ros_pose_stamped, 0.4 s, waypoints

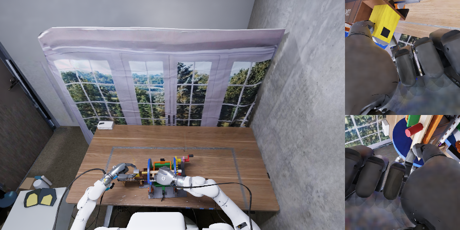R 389 33 251, 72 13 -69, -26 -86 -43, 0, tips -62 -159 218, -63 -163 221, -35 -148 128, -15 -150 123, 1 -156 117. L 452 217 166, 4 -77 -64, 100 5 0, 28, tips -57 152 220, -57 189 220, -27 155 120, -5 155 118, 13 161 109. Camera -129 -55 1312, 70 1 -71, 1 -100 -1
right_pose: {position: {x: 0.3894, y: 0.0327, z: 0.2513}, orientation: {x: -0.894, y: 0.209, z: -0.363, w: 0.158}}
right_gripper: {position: 0.0000}
right_thumb: {thumb_x: -0.0618, thumb_y: -0.1593, thumb_z: 0.2181}
right_index: {index_x: -0.0631, index_y: -0.1626, index_z: 0.2209}
right_middle: {middle_x: -0.0346, middle_y: -0.1475, middle_z: 0.1282}
right_ring: {ring_x: -0.0148, ring_y: -0.1498, ring_z: 0.1226}
right_little: {little_x: 0.0011, little_y: -0.1559, little_z: 0.1174}
left_pose: {position: {x: 0.4519, y: 0.2166, z: 0.1656}, orientation: {x: 0.624, y: 0.657, z: -0.292, w: 0.307}}
left_gripper: {position: 0.0280}
left_thumb: {thumb_x: -0.0575, thumb_y: 0.1517, thumb_z: 0.2195}
left_index: {index_x: -0.0571, index_y: 0.1894, index_z: 0.2205}
left_middle: {middle_x: -0.0272, middle_y: 0.1552, middle_z: 0.1198}
left_ring: {ring_x: -0.0051, ring_y: 0.1547, ring_z: 0.1177}
left_little: {little_x: 0.0132, little_y: 0.1609, little_z: 0.1090}

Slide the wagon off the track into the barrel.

right_pose: {position: {x: 0.3893, y: 0.0327, z: 0.2512}, orientation: {x: -0.894, y: 0.209, z: -0.362, w: 0.158}}
right_thumb: {thumb_x: -0.0619, thumb_y: -0.1592, thumb_z: 0.2183}
right_index: {index_x: -0.0630, index_y: -0.1624, index_z: 0.2208}
right_middle: {middle_x: -0.0346, middle_y: -0.1477, middle_z: 0.1281}
left_pose: {position: {x: 0.4517, y: 0.1878, z: 0.1664}, orientation: {x: 0.625, y: 0.655, z: -0.293, w: 0.307}}
left_gripper: {position: 0.0217}
left_thumb: {thumb_x: -0.0575, thumb_y: 0.1516, thumb_z: 0.2195}
left_index: {index_x: -0.0574, index_y: 0.1901, index_z: 0.2206}
left_middle: {middle_x: -0.0271, middle_y: 0.1551, middle_z: 0.1199}
left_little: {little_x: 0.0132, little_y: 0.1610, little_z: 0.1088}
